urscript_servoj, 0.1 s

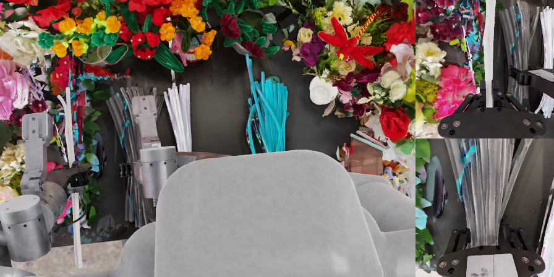R joints 22 -6 -81 -63 94 12 -58, 254 157 37, 23 20 -95, 5 -98 -20, 41. L joints 47 30 -5 -130 -48 49 18, 238 267 179, 48 -10 -87, 1 -99 12, 8. Camera 34 44 1329, 20 -2 -98, -10 -100 0
servoj([0.3837, -0.1022, -1.4061, -1.0942, 1.6375, 0.2014, -1.0156]) # right
rq_move(106) # right
servoj([0.8253, 0.5308, -0.0906, -2.2630, -0.8402, 0.8485, 0.3215]) # left
rq_move(227) # left

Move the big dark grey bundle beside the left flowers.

servoj([0.3961, -0.1076, -1.4336, -1.0699, 1.6568, 0.1836, -1.0053]) # right
rq_move(53) # right
rq_move(255) # left
